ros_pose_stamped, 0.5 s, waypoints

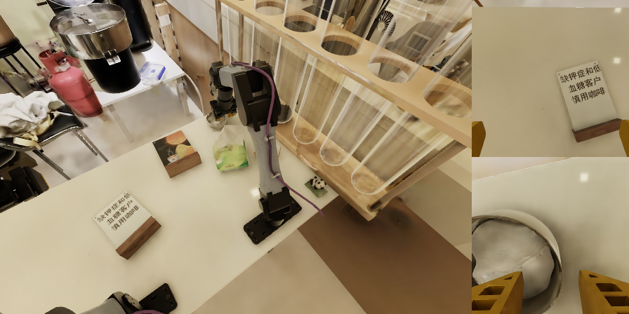R 453 -342 30, 19 -4 -98, -19 -98 0, 37. L 281 271 300, 47 -2 -89, -1 -100 2, 93. Camera -123 4 705, 46 -33 -83, -58 -81 0
right_pose: {position: {x: 0.4533, y: -0.3417, z: 0.0303}, orientation: {x: 0.991, y: -0.097, z: 0.097, w: 0.009}}
right_gripper: {position: 0.0371}
left_pose: {position: {x: 0.2807, y: 0.2707, z: 0.3000}, orientation: {x: 0.971, y: -0.003, z: 0.240, w: 0.010}}
left_gripper: {position: 0.0930}

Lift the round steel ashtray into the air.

right_pose: {position: {x: 0.4614, y: -0.3433, z: 0.0207}, orientation: {x: 0.990, y: -0.092, z: 0.110, w: 0.013}}
right_gripper: {position: 0.0358}
